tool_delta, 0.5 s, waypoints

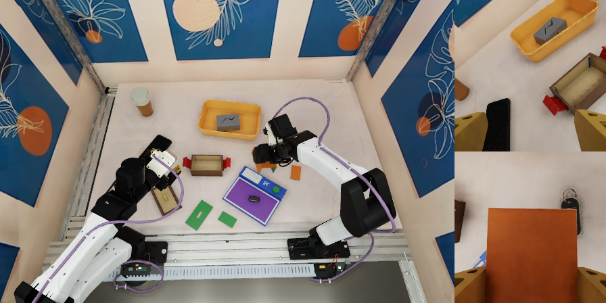R 125 857 478, -31 90 32, 95 27 18, 61. L -207 763 414, 37 43 82, 76 36 -53, 67. Camera 961, -2 86 51, 100 2 0

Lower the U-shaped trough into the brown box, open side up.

R490420438548478529496 L609536490513574557518
